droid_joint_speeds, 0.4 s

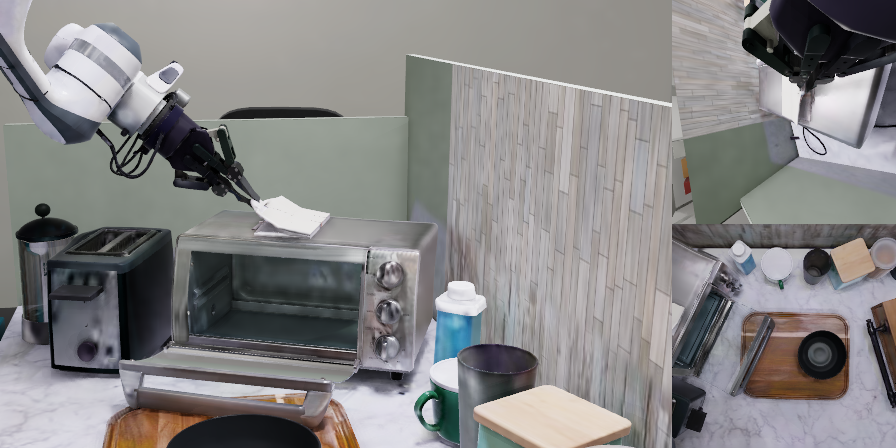R joints 29 8 21 -121 -75 137 31, 533 429 249, 75 -2 -66, -63 27 -73, 9. Camera 410 -976 551, 18 96 -24, 98 -18 1

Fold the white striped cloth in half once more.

[0.00, 0.00, 0.00, 0.00, 0.01, 0.00, -0.02, 1.00]
